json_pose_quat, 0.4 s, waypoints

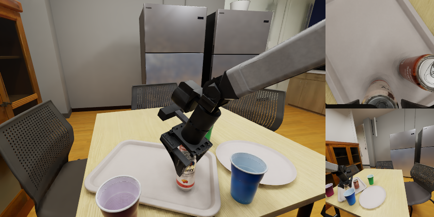R 439 215 76, 41 20 -89, 44 -90 0, 74. Camera 104 413 385, 89 -31 -32, -33 -94 0
{"arm": {"position": [0.439, 0.215, 0.076], "rotation": [0.052, -0.947, -0.220, -0.231], "gripper": 0.074}}

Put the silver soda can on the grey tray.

{"arm": {"position": [0.420, 0.206, 0.125], "rotation": [0.054, -0.946, -0.215, -0.235]}}
